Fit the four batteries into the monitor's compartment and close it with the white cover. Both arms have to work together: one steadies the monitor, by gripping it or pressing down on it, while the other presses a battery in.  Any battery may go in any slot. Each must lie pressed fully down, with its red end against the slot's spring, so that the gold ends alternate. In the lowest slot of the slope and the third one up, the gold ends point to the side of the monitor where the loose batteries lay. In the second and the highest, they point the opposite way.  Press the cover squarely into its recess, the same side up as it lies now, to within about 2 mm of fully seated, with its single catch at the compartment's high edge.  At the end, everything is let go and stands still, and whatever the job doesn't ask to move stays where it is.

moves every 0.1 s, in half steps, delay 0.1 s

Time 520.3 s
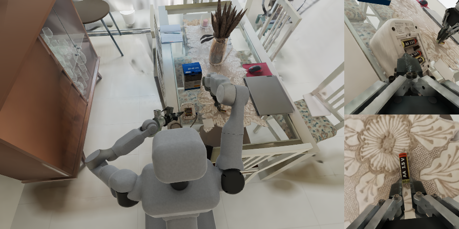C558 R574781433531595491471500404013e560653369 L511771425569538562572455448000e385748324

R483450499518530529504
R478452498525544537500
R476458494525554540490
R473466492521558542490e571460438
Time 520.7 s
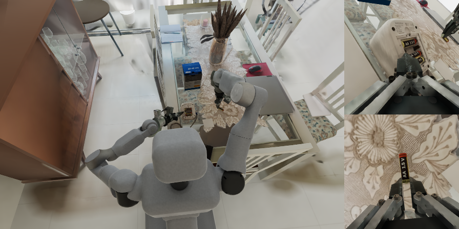C558 R568772434508600499448503415013e573646360 L511771425569538562572455448000e385748324

R470474490515556542504e549466444
R486478489513556538500
R483486487511560539500
R475490483507560541490e545486452
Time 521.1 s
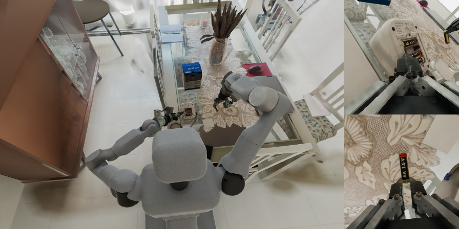C558 R561767434479597515417490445013e587641349 L511771425569538562572455448000e385748324

R469492484504558541490e523482460
R481496485501560534504
R478498483499562534500
R471498482497562536500
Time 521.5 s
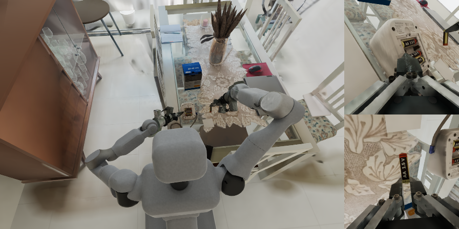C558 R554765433462587533408465486013e595639341 L511771425569538562572455448000e385748324

R468498483494562531490
R465498480492564527490
R458494480491564521504
R450496476487564517500
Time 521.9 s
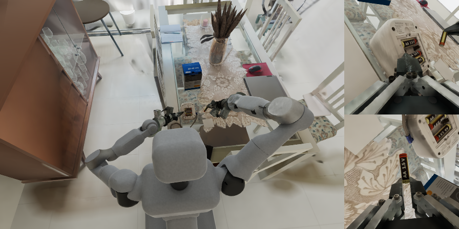C558 R549764432464579549423445532013e599638336 L511771425569538562572455448000e385748324

R440494479483564509500
R435494480480562502500
R428498482479560504500
R426502488479560507500
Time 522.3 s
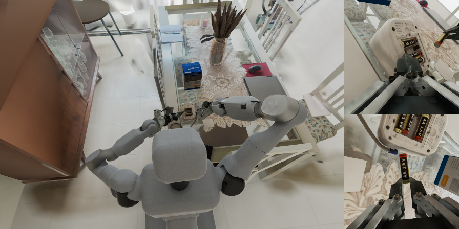C558 R540764428486584552455448573013e591635339 L511771425569538562572455448000e385748324

R434504494477554507500e422494548
R440504502474546510500e415490541
R460502512484526505490
R471502515494510501490
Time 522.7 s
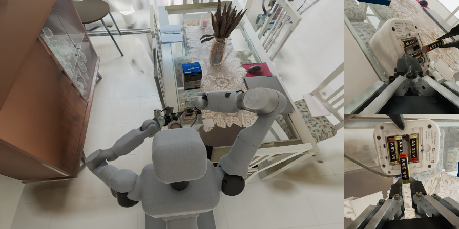C558 R529766425498592538490462592013e578634347 L511771425569538562572455448000e385748324

R485502506497504500504e464492507
R494500505e473490499
R505496509
R504496508501500498490
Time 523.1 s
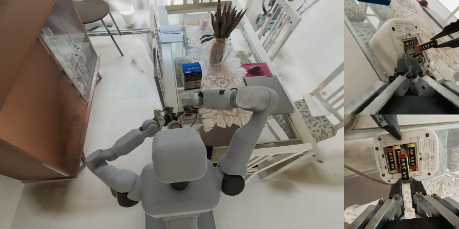C558 R526767425498593536494464593013e572634350 L511771425569538562572455448000e385748324

R502496507
R502496504503500500504
hold
R500498500500500500490
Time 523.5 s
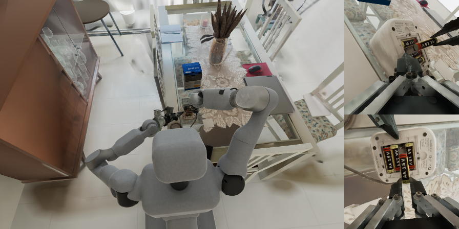C558 R526766426499593536493464593013e572634349 L511771425569538562572455448000e385748324

R502500501
R500500503500500500504
hold
R500500500500500500490
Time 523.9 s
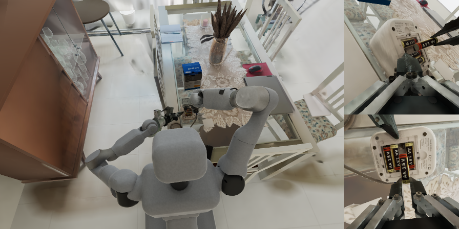C558 R526766426499593536494464593013e572633349 L511771425569538562572455448000e385748324

hold
R492506501498496499504 L500512500
R485510503498494496500 L500524500
R484518505498496496490 L498522499
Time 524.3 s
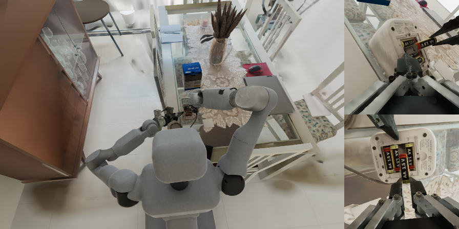C558 R525767426499593536492464593013e571634350 L512771425569537562572454447000e385749324

R485522506e465504516 L494516501
R492522507498498499504e472504514 L494516501
R499516507 L494516501
R495510504500500500490 L493514502
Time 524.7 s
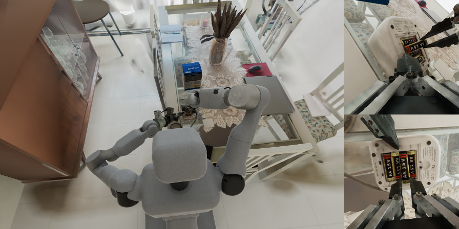C558 R523770428499594535490465593013e566635353 L512772424570537562571454447000e385749324

R484504501 L493514502
R487504500499498507504 L494514501
R492506501499494514500 L494514501
R497508500498492522490 L494514501
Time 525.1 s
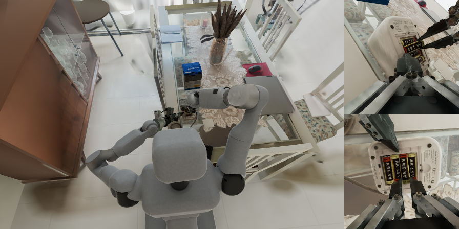C558 R522771428497594535490465593013e567636353 L512772424570537562571454447000e385749324

R499508502497492523490 L494514501
R499508502498494522504 L494514501
R499508502498494519500 L494512501
R500504500499496512514 L494512501
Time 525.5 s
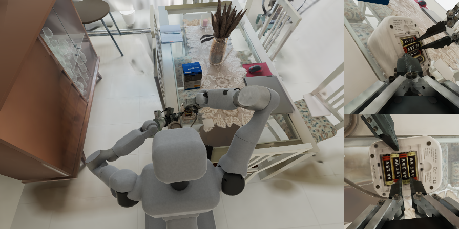C558 R522773429481592533489464593013e577639353 L512772424570537562571454447000e385749324

R498502499499500504506 L493512502
R498500499 L492512501
R498498499 L492512501
R498490496 L493500502
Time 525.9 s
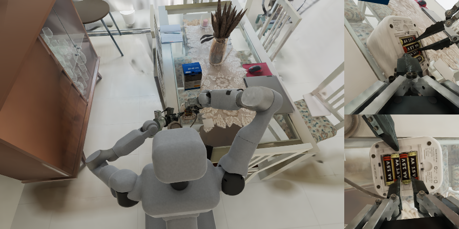C558 R522773429478592533490464593018e580640353 L512772424570537562571454447000e385749324

R498480493 L493486502
R492478491500502503500 L493488502
R486478492500506503500 L496490502
R489488494 L499490502
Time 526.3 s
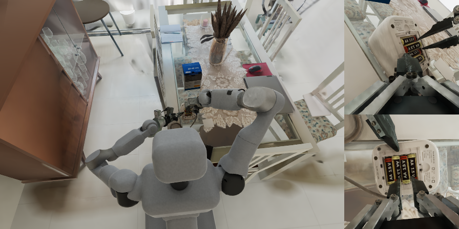C558 R521770427478592533491464593018e580638351 L511772424569538561572454448000e385749324

R493494499 L499490502
L499492502
L500492503
L500492503
L502492501
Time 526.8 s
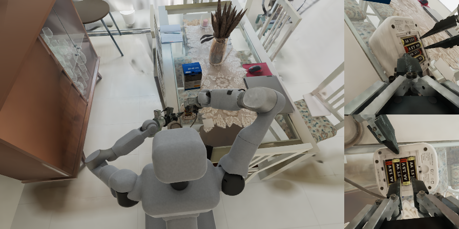C558 R520769427478592533493464593018e580638350 L511772424569538561572454448000e385749324

L503494500
L503496500
L503496500
hold
hold
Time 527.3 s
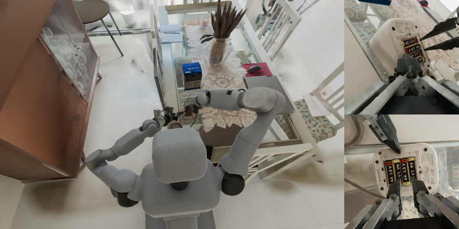C558 R520769427478592533492464593018e580638350 L511771425569538562572455448000e385748324

hold
R499502502500500500489 L501512498
R498506503500500500489 L501524498
R498508503500500500492 L498524499
R498510503 L497516500
